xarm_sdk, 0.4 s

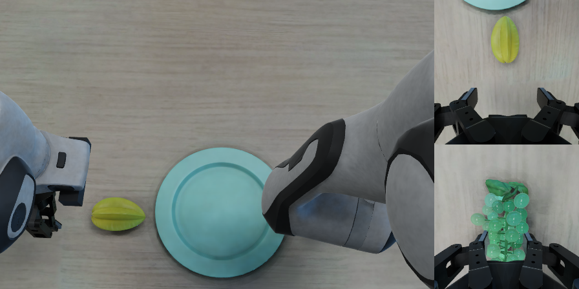R 404 -200 28, 0 0 -100, -100 -1 0, 44. L 367 262 137, 0 0 -100, -100 2 0, 82. Camera 150 1 930, 37 1 -93, 2 -100 0
right.set_servo_cartesian([403.9, -200.2, 28.4, -179.9, 0.1, -89.7])
right.set_gripper_position(440)
left.set_servo_cartesian([366.9, 262.3, 137.0, 179.8, -0.1, -91.1])
left.set_gripper_position(820)

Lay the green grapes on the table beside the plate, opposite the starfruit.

right.set_servo_cartesian([405.0, -200.2, 28.4, -179.9, 0.1, -89.7])
right.set_gripper_position(808)
left.set_servo_cartesian([367.1, 262.2, 137.1, 179.9, -0.1, -91.2])
